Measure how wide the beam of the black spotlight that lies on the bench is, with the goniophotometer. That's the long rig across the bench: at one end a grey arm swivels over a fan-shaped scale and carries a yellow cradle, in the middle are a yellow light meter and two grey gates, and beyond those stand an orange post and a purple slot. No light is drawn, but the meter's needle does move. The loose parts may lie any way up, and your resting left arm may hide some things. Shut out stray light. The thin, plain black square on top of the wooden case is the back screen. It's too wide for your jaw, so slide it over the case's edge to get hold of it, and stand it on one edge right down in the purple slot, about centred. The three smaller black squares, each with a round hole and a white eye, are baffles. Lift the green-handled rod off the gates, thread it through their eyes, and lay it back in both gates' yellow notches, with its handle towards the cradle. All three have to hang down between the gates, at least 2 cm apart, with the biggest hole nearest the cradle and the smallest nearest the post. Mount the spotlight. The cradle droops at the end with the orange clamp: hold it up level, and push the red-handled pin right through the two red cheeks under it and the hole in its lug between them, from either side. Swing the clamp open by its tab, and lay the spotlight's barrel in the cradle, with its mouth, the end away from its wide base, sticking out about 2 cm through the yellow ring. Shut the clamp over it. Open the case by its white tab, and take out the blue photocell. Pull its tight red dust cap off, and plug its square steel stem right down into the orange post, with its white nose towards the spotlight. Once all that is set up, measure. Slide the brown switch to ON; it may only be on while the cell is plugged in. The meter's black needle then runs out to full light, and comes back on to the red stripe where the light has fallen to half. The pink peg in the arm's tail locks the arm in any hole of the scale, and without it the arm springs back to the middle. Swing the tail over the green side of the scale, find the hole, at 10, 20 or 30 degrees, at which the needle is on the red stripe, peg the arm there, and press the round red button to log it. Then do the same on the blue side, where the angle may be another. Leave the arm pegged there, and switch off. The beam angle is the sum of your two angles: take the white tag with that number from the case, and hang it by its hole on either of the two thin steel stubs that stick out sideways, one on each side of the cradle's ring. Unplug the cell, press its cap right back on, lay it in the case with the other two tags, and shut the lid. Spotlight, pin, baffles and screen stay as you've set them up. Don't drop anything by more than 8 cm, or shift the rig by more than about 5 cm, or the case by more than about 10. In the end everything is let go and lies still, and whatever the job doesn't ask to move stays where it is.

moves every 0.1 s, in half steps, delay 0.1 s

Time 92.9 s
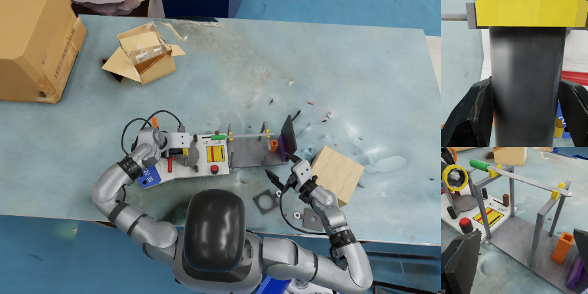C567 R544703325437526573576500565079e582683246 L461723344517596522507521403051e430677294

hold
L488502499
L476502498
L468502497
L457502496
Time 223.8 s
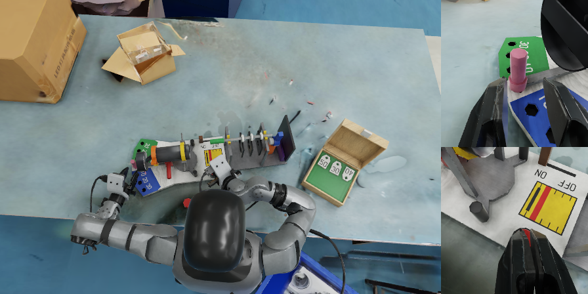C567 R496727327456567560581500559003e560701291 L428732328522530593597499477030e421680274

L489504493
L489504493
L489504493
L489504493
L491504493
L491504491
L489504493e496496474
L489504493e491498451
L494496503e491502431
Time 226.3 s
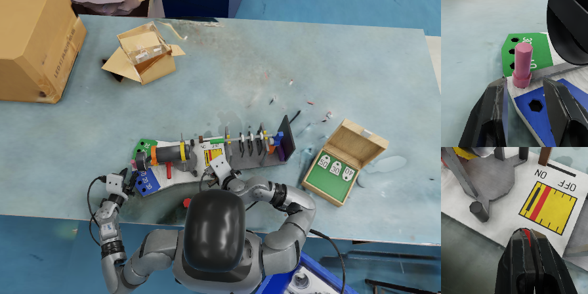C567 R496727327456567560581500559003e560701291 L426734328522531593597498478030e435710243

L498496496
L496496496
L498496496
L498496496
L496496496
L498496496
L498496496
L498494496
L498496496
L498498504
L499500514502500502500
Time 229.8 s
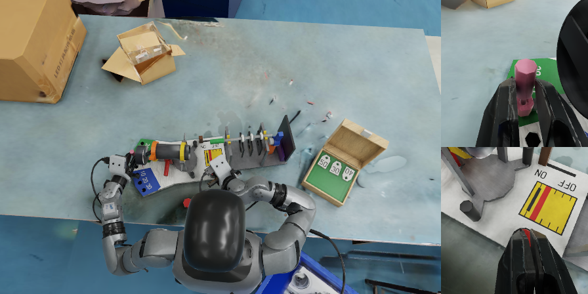C567 R496727327456567560581500559003e560701291 L427731343521531593598498478015e432712255

hold
L498496498
hold
hold
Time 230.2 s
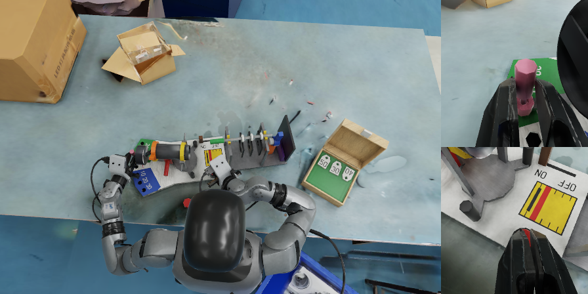C567 R496727327456567560581500559003e560701291 L427731343522531593597499478015e432712257

hold
L500496516
L501496534
L502498544
L504504540
L502504524
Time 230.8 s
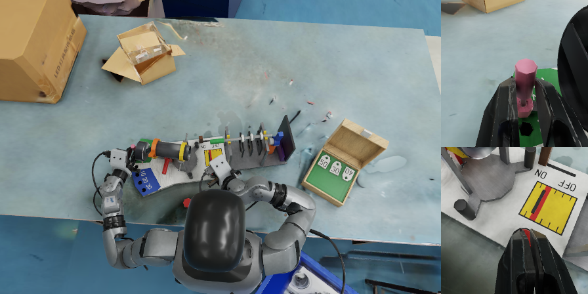C567 R496727327456567560581500559003e560701291 L428730349522530593597499477015e432712260

L499504510
L498504500
hold
hold
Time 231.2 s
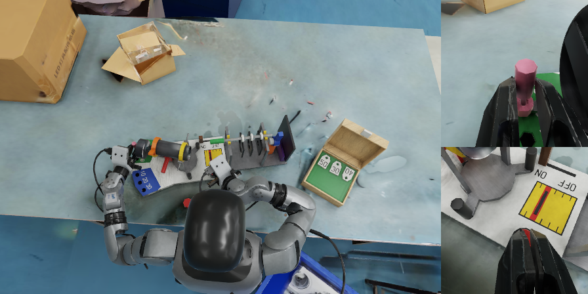C567 R496727327456567560581500559003e560701291 L428731350522531592597499477015e432712262

hold
L496506500
L496512498
L496516498
L496516500
L496520500
L496522500
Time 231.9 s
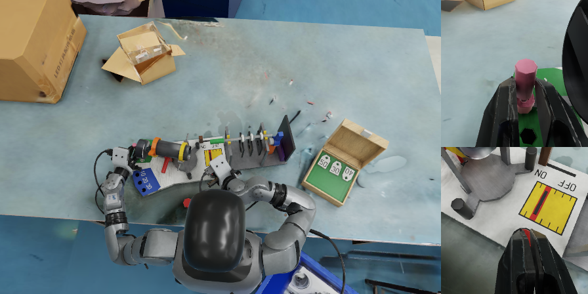C567 R496727327456567560581500559003e560701291 L428733350523531592597499476015e432713263

L496516500
L496508500
L496506500
L496506500
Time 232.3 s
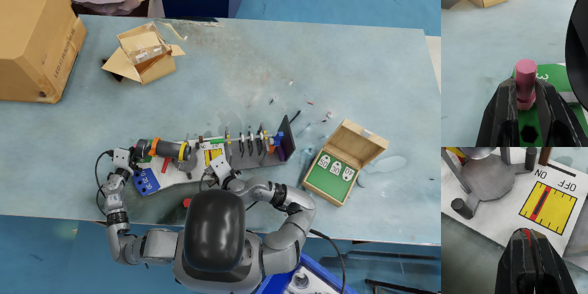C567 R496727327456567560581500559003e560701291 L428735350523530592597499476015e433713263

L496506500
L496506500
L496504500
L496504498
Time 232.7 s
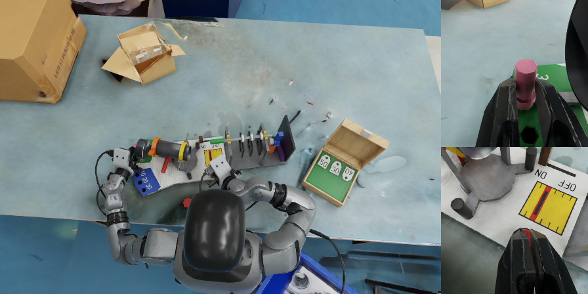C567 R496727327456567560581500559003e560701291 L429735350523530593597499476015e433714263

L496506498
L496504498
L496506498
L496504498
L496506498
R500512500 L496504498498498500514
R500524498 L496502498498496500512
R500532500 L496502500498498500510
R500532502 L504496500
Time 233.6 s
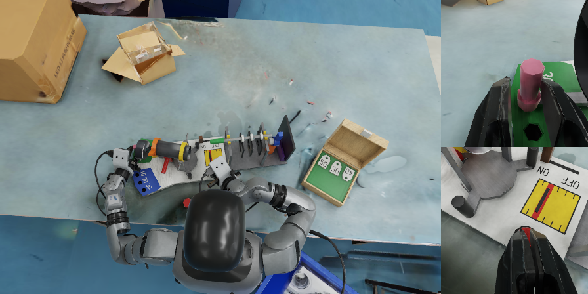C567 R496729326456567559580501559003e560702290 L427736350521532593598500478025e433714263

R500528502 L504496502
R502526502 L504496502
R502526500 L504496502
R504530498 L504496502
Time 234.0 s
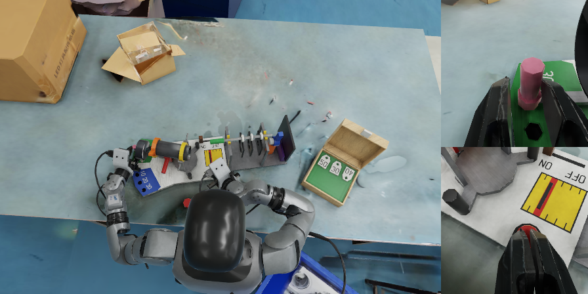C567 R495734327455566560581501559003e560704289 L427736350520532593598500479025e433713263

R504524498 L504494502
R506522495 L504494502
R507522491497500494500 L504494502
R509522491495500494500 L504496502
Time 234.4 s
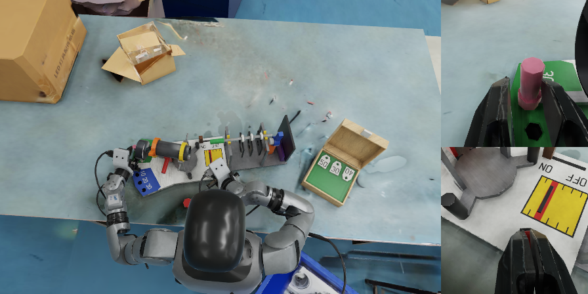C567 R494734328454564562581501559003e560704288 L427736350520532593598500479025e433713263

R509522491495500494500 L504496502
R509522489495500492500 L504494502
R509522489495500492500 L504494502
R509522489495500492500 L504494502
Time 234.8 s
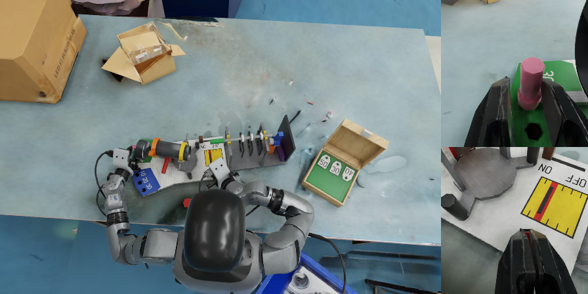C567 R494734328454564562581501558003e560704288 L427736350520532593598500479025e433713263

R509522489493498495500 L504494502
R509522489493498495500 L504496502
R509522489493498495500 L504496502
R509522489495500492500 L502496502
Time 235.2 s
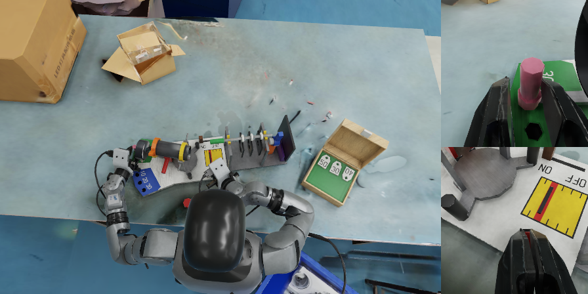C567 R494734328454563562581501558003e560704288 L427736350521532592598500478025e433713263

R509522489495500492500 L502496502
R509502489495500492500 L502494496
R509482489493498493500 L501492492
R507466489493498495500 L501492494
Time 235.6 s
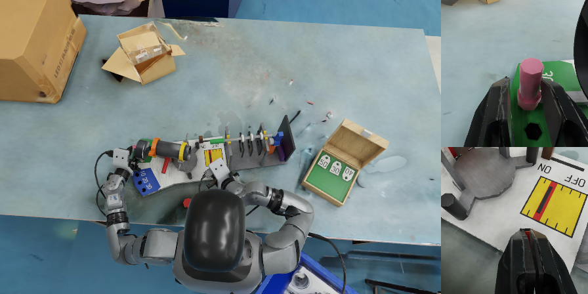C567 R495733327456565562581499558003e560704289 L427736349521532592598500478025e433713263

R505460491 L502492498
R501472494 L502494500502502498474
R502486496 L502496498502502498474
R502498498 L498498500502498498485
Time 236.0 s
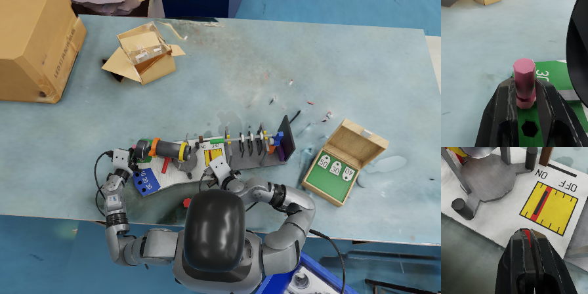C567 R495728326456567560581500559003e560701291 L428735349522532592597500477016e433713262

R500498500 L498498500502498498485
L498490500502498498485
L498480500
L500472502
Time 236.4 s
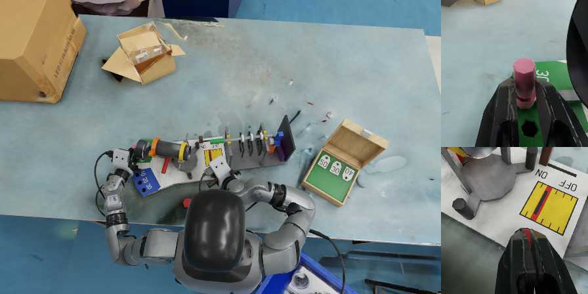C567 R496728326456567560581500559003e560701291 L428735349522533592597499477016e432713262

L500466502
L498474504
Re497508494 L498484502
Re497510494 L496494482
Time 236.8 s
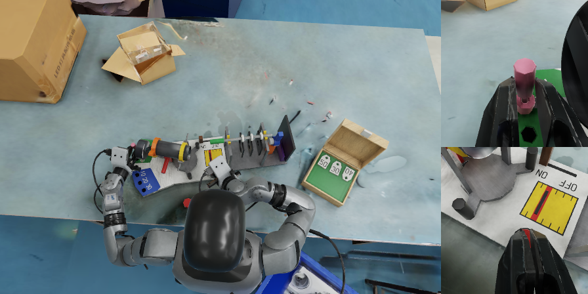C567 R495727326456567560581500559003e560701291 L428731349522532592597499477015e432712260

L495496464
R504502502 L495496450
R504504500 L497492448
R504504500 L499490446
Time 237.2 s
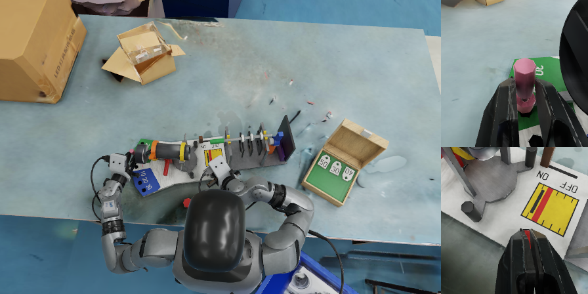C567 R495727326456566560580500559003e559702291 L427732341522533592597499477015e432711254

R502504500 L503490445
L505490447
R502504500 L509490447504500500490
R502504500 L510492453
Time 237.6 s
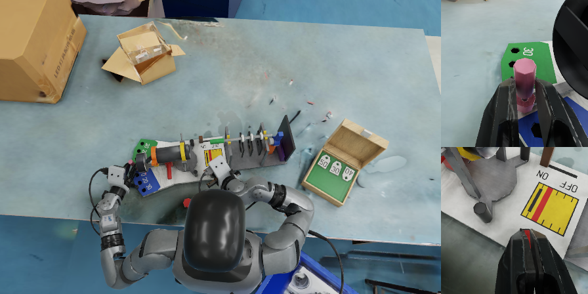C567 R495727326456567560581500559003e559702291 L428732331522532592597499478015e434710245

R502504500 L510492459
R502504500 L506492475
R502502500 L503494488
L500496496
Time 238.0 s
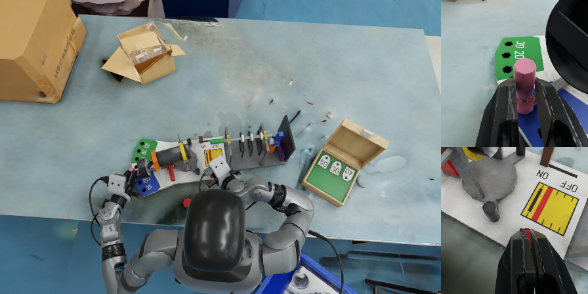C567 R495727326456567560581500559003e559702290 L429731327521531593597500477015e435709240

L500500496
L500500496
L500500496
L499500494
L499500494
L500500496
L500500496
L499502494
L499502494
L500500496
L506502477
L512502461
L518500452
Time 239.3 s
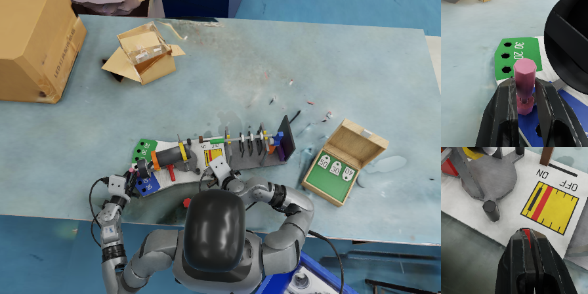C567 R495727326456567560581500559003e559702290 L430731324521531593598499478015e436708238

L518498458
L512498475
L505498487
L501500494
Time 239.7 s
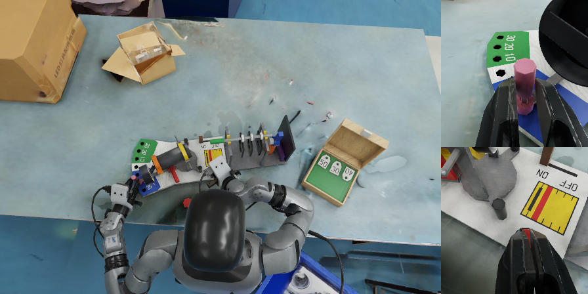C567 R495727326456567560581500559003e559702290 L432731320521530593598500478015e439707233

L501500494
L501502492
L501502492
L501502494
L501502494
L501502494
L501502494
L501502494
L501502494
L501502494
L500502496
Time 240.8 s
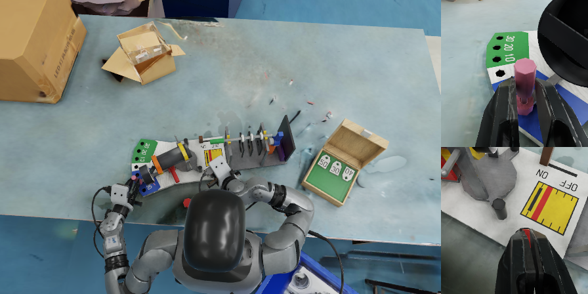C567 R495727326456567560581500559003e559702290 L432730319521530593597500478015e439707233

hold
hold
L508502483
L519502468
L524502462
